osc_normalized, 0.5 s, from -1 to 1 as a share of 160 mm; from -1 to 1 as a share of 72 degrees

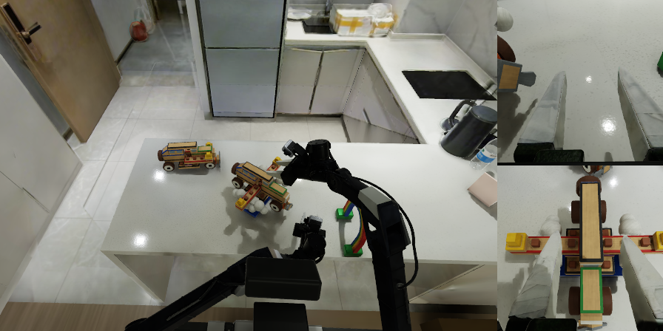R 505 -23 252, 49 72 -49, 82 -57 -1, 47. L 401 -171 88, 96 -23 -17, -24 -97 -2, 40. Camera -76 50 957, 64 2 -77, 4 -100 1

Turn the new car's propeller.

done
